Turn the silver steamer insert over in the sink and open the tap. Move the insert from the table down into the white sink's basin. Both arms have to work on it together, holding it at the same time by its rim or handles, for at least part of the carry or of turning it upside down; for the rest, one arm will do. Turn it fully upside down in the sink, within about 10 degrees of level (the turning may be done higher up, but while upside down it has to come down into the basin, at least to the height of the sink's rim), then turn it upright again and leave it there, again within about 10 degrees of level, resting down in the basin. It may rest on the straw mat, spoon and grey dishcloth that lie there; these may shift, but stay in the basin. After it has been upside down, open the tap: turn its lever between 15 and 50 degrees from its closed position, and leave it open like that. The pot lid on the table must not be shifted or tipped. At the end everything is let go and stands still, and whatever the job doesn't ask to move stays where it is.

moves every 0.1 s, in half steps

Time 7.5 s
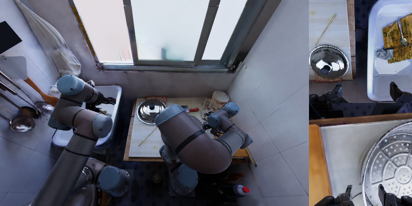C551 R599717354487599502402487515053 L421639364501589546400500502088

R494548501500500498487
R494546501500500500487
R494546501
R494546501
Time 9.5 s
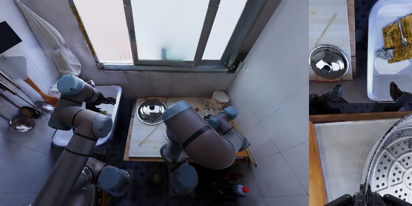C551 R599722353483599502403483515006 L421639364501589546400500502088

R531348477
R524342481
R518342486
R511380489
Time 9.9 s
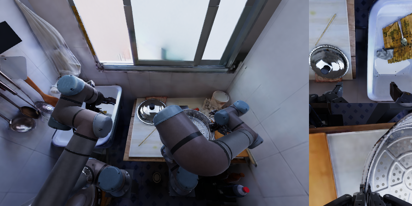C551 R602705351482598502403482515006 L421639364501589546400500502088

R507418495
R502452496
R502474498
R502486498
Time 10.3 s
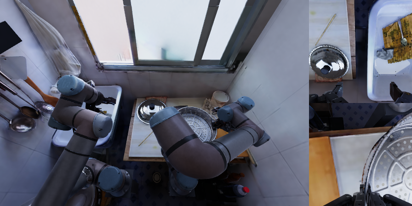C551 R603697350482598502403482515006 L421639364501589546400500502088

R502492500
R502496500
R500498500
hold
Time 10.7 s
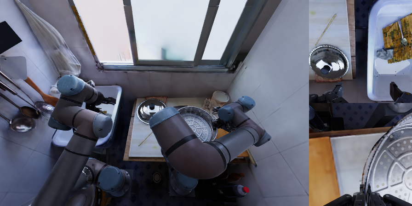C551 R603696350483598502403482515006 L421639364501589546400500502088

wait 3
R495498510500498502494
R480490534499492508494
R458476572498482518494
R427460615497472530494
R388444655492462539494
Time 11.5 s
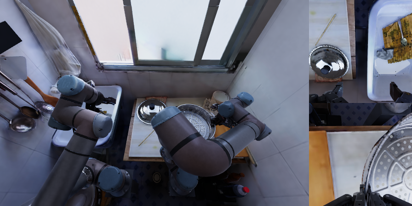C551 R600694355478598501403478510006 L421639364501589546400500502088

R345432686487452549494
R367444652488462539494
R331438663483458544494
R297434665477454546494
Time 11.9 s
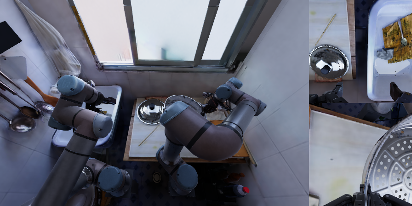C551 R582686377460591490409459493006 L421639364501589546400500502088

R329448630480462538494
R290442632476458540494
R261442625469456541494
R302454595474466531494
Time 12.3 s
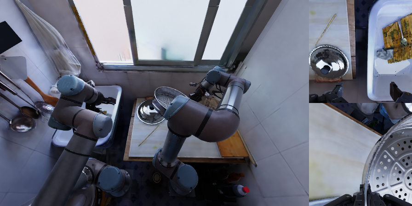C551 R558679394449581473419443483006 L421639364501589546400500502088

R275452588470464533494
R267456571467464529494
R260456560467464527494
R276462544467468523494
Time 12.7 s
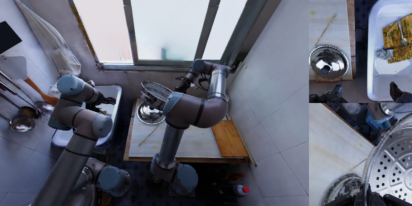C551 R531673404444570455430431479006 L421639364501589546400500502088

R322472529474474517494
R380482515483482512494
R429490508489490507494
R463496504494494503494
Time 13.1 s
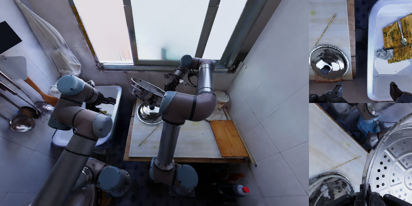C551 R514671406445563445436426479006 L421639364501589546400500502088

R482498502
R492500501
R496502500
hold
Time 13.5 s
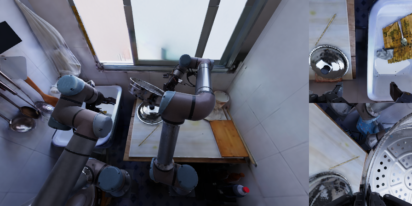C551 R512670407445562444437425480006 L421639364501589546400500502088

hold
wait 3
L510500501513508495500
L520498504527514491500
L530498505540522486500
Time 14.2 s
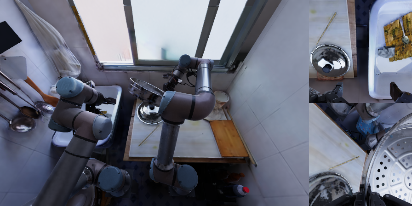C551 R512671406445562444437425480006 L422639364503587550400501505088

L536498506548526481500
L540498504553528480500
L540498504555530480500
L550486505557530480500
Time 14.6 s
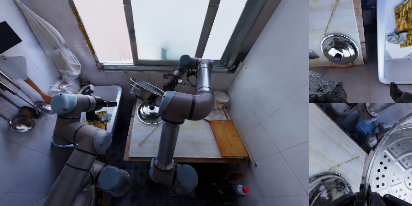C551 R512671406445562444437425480006 L427639365517574565402507517088

L558474504557530480500
L566464505557530480500
L572458504557528480500
L574454504557528478500
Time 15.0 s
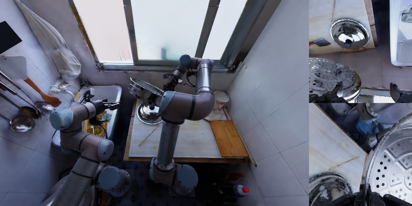C551 R512671406445562444437425480006 L435635366531555578405510531088

L576452504559528478500
L576452504559528478500
L576452504559526478500
L576452502559526478500
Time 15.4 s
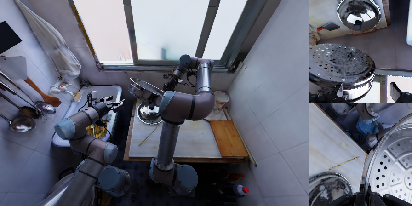C551 R512671406445562444437425480006 L443629367543534584410509542088

L576452502559524476500
L576452502559522476500
L576452500559522476500
L574452500559520476500
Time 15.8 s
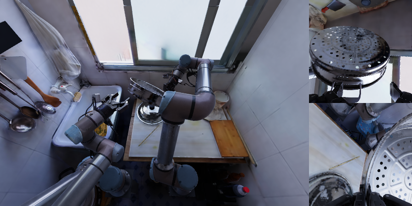C551 R512671406445562444437425480006 L453623368554505584416505554088

L574454500559518476500
L574454500561516476500
L572454500561512476500
L555466498546508481500
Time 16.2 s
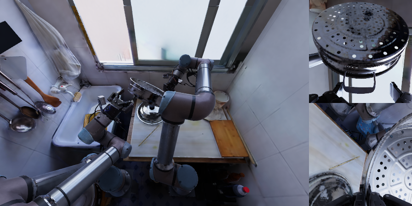C551 R512671406445562444437425480006 L462616368559479578420499560088

L536478498532506487500
L520490498517504492500
L510496499508502497500
L506498501
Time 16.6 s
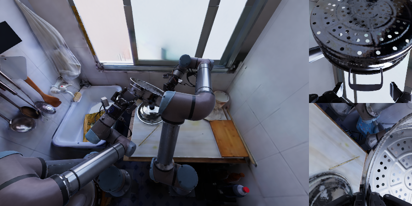C551 R512671406445562444437425480006 L465615368559469574421496561088

hold
hold
hold
hold
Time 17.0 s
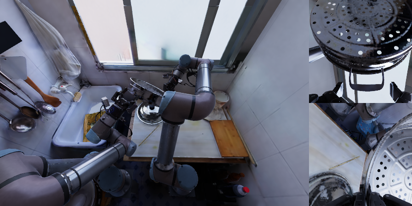C551 R512671406445562444437425480006 L466614368560468574421496562088

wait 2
L505498509
L510494517
L517492526
L523490533
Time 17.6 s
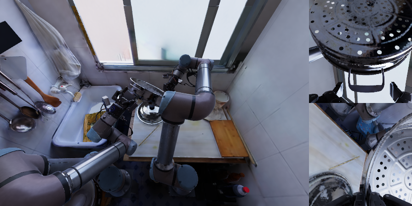C551 R512671406445562444437425480006 L467614370559469574421496561088

L524490535
L526490537
L526490537
L528490537
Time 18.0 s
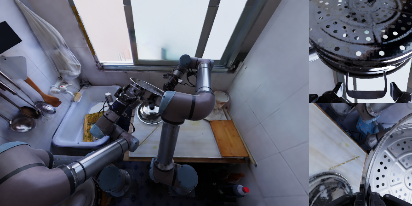C551 R512671406445562444437425480006 L470612374559469574421496561088

L528490537
L528490537
L528490537
L528490537
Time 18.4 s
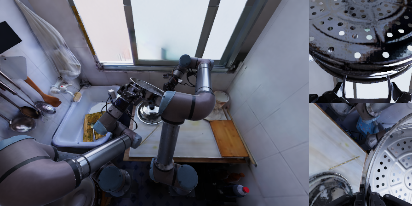C551 R512671406445562444437425480006 L473611378559469574421496561088

L521492528
L516496520
L509498511500502500460
L505500507500502500460
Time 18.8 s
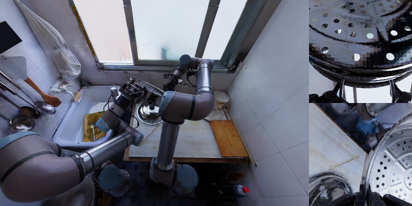C551 R512671406445562444437425480006 L475610381560469574421496562088

L504500502500502500460
hold
L500500500500500500460
L500502500500500500460
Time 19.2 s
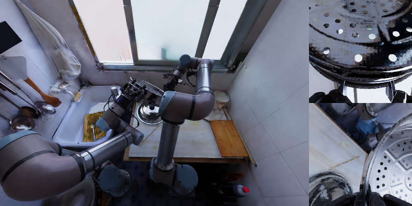C551 R512671406445562444437425480006 L476610381560469574422496562075

R486488500499502506494 L498482504497500506460
R472478501497502510494 L493464509497502512460
R444458500494504521494 L486432517494504521490
R419442501493506529494 L479404524491506529490
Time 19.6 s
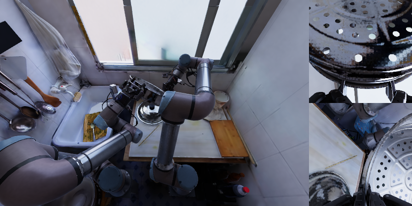C551 R509668407442559444440423481006 L475606382562472573422493563075

R401430501490508537494 L477388530490506537490
R389424500489508541494 L476378532487508541490
R385422500487510545494 L484378534487508545490
R383422499487510549494 L494380536487510549490
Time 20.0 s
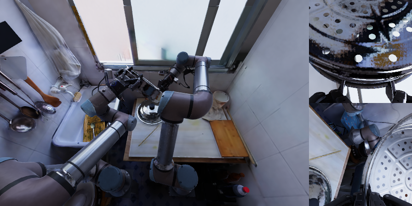C551 R497660407432546443453413486006 L473592387568486572426484566075

R385422500486510553494 L508384539486510553490
R389424502486510557494 L520390540484510557490
R391426502484512559494 L530400539484512559490
R393426502483512561494 L538410540483512561490
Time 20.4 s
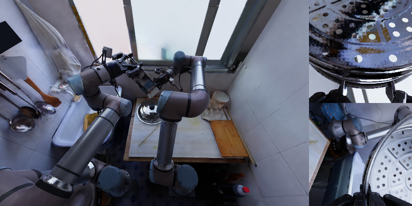C551 R483651407421525444474404494006 L475578392571506570434472570075

R395428503483512561494 L546422539483512563490
R397428503483512563494 L552430540483512565490
R407428504484512559494 L552440536483512561490
R415428503486512555494 L549446532484512557490
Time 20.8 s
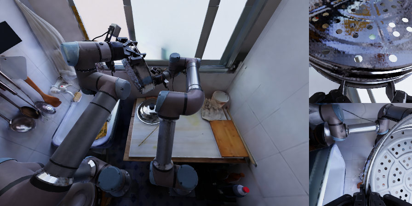C551 R471643407415500447499400501006 L481569397570529565446462575075

R439444503490510539494 L536462520489508541490
R461462504493506525494 L523476511493506527490
R478478502496504514494 L514488504496502516490
R490490503497502508494 L506494501497502508490
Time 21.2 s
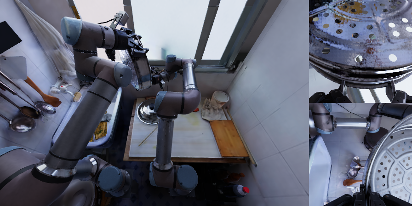C551 R465637407414488450512401505006 L484566399567540562454458578075

R496496502 L504498500
hold
hold
hold
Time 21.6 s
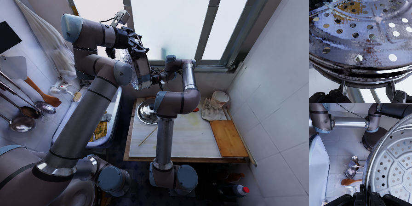C551 R465637407414485450514401505006 L484565400567542561455457578075

hold
hold
hold
R500500500500500498540
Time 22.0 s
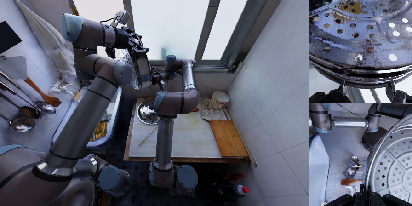C551 R465637407414485450514401505006 L485565399567542561455458579075

R502500500500500498540
R502500500500500498540
R502500500500500498540
R502500498502500500540
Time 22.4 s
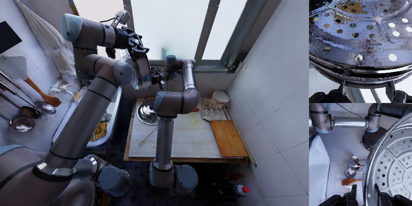C551 R465637407414486451513401506040 L485565399567542561455458579075

R502498498502500500540
R500498498502500500540
R500500498500500500540
R500500500500500500528
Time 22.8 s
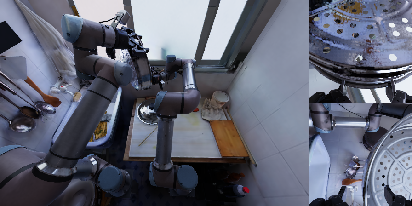C551 R465637407414486451513401505074 L485565399567542561455458579075

R500500500500500500514
hold
hold
hold
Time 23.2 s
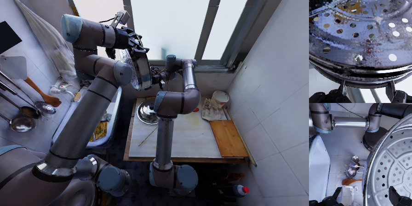C551 R465637407414486451513401505087 L485565399567542561455458579075

hold
L496504500502500502490
L488516501501500506490
L472536501504500515490
L454564499506500523490
L432590499508500533490
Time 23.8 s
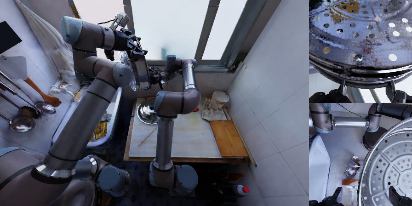C551 R465637407414486450513401505087 L482569399565544562457454578075

L412618494509500543490
L393644488508502551490
L375668480510504559490
L360688471507508565490
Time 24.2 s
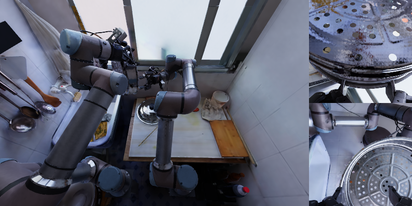C551 R465637407414486450513401505087 L470585398555554564468443576075

L348706457504512571490
L379662463502510557490
L372672452500514558490
L366684439497518562490
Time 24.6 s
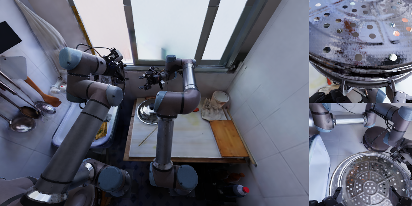C551 R465637407414486451513401505087 L455604394544565563485437576075

L350708421495522568490
L381668433494518556490
L374680420492522557490
L371688407487526559490
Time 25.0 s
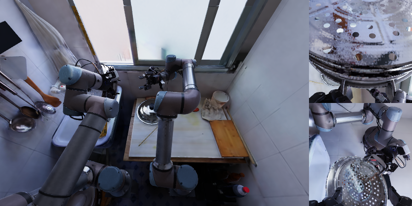C551 R465637407414486451513401505087 L437629385529576558510438578075

L361706388483532563490
L389664407485526549490
L391668397483528548490
L393668390479530548490
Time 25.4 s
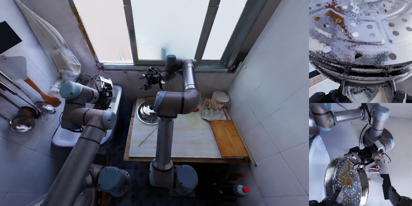C551 R465637407414486451513401505087 L423650373517585550532447579075

L391676377477534548490
L392678369475536548490
L400670370473536543490
L413652378474534537490
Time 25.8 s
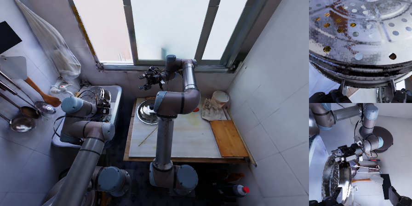C551 R465637407414486451513401505087 L410671358506592540552463577075

L427630391476530532490
L443604411481524524490
L459576433486518517490
L475550457491512511490
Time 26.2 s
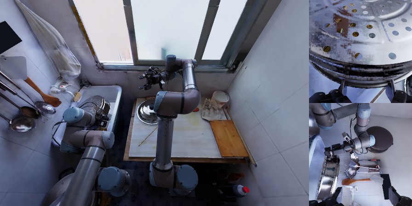C551 R465637407414486451513401505087 L403683348500595532563475574075

L485530474493506507490
L493516487498504504490
L497508494
L498504498
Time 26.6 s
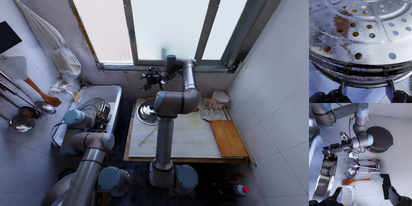C551 R465637407414486451513401505087 L401687345498595530565479573075

hold
hold
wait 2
L491504505500504504490
L481508510501510508490
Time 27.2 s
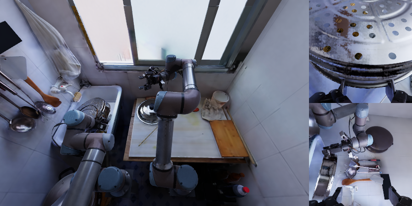C551 R465637407414486451513401505087 L401687345498595530566479572075

L472512515503514512490
L466514518504518517490
L462516520504520519490
L462516520504520519490
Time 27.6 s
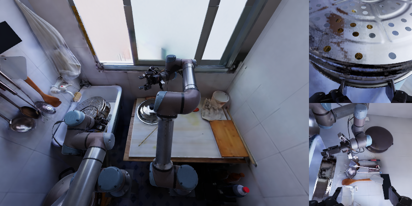C551 R465637407414486451513401505087 L397689347494595532572482567075

L461516522504522519490
L459516522504522519490
L462516520504522519490
L462518520504522519490
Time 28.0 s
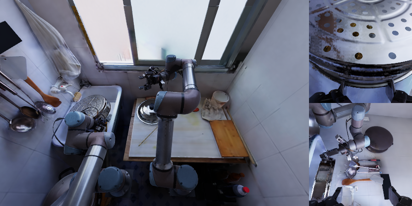C551 R465637407414486451513401505087 L392690350490593534579487560075

L462520520504520519490
L462520520504520519490
L464524520504518517490
L466526518504518517490
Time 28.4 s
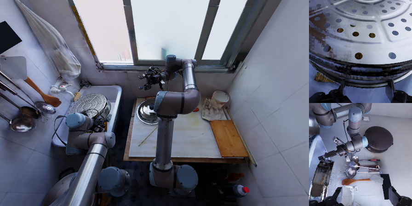C551 R465637407414486451513401505087 L388693352486592537585492552075

L468528517502516514490
L474534513503514512490
L481538510501510508490
L485540508501508506490
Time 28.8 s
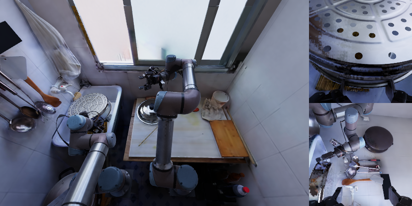C551 R465637407414486451513401505087 L385697354483590539588496547075

L491544505502506504490
L496546504
L498546502
L500546502
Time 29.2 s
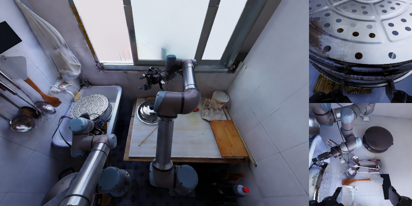C551 R465637407414486451513401505087 L384701354483590540589497545075

L500548500
L500546500
L500536500
L500524500
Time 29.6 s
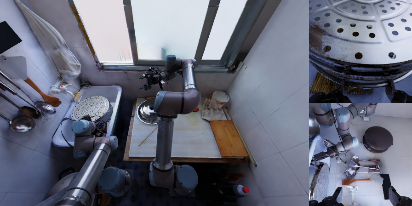C551 R465637407414486451513401505087 L384707354482590540589497545075

L500466500
L500414500
L506368503498498496490
L511338507499496494490
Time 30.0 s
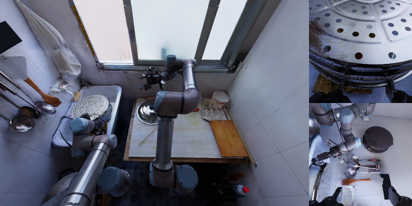C551 R465637407414486451513401505087 L384700354483590540589497545075

L542338517496490479490
L569344528496482467490
L593352536495478455490
L608356544494472447490
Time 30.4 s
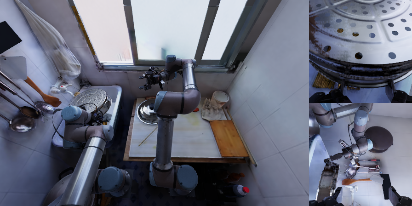C551 R465637407414486451513401505087 L390682357491592537585488551075

L587392534495478457490
L592392538495476457490
L596388541495476455490
L608376546493472451490
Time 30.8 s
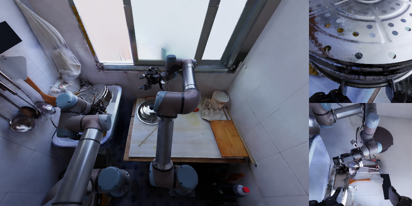C551 R465637407414486451513401505087 L402668362505593535576474560075

L615366549494470447490
L590394538494476459490
L592390538494476459490
L596386541495474457490
